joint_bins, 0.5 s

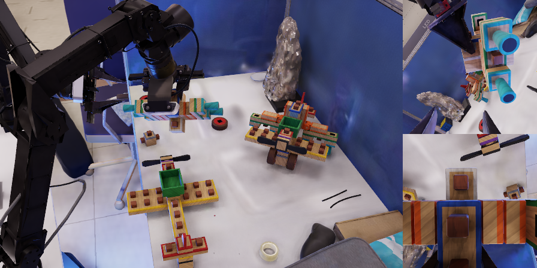R joints 23 112 126 -81 -4 146, 400 -110 254, 30 23 -93, -84 53 -14, 31. L joints -54 85 33 58 -25 59, 297 -7 235, 84 -54 4, -29 -53 -80, 44. Camera 161 -819 740, 31 71 -63, 92 -40 0

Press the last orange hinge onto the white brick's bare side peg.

119 129 115 106 149 98 0 128 128 128 128 128 128 132
